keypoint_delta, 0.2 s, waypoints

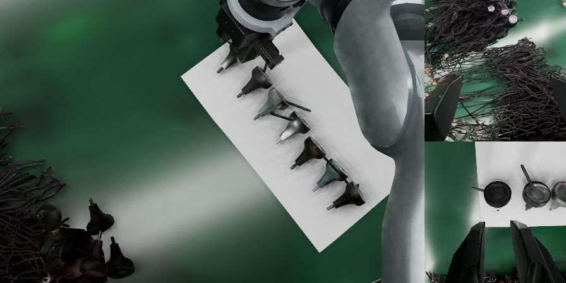R 34 665 192, -20 97 -16, 60 -1 -80, 21. L -337 526 -33, 4 57 82, 100 -2 -4, 82. Camera 717, 2 99 14, 100 -2 0

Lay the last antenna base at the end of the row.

R533468507509502498494498499
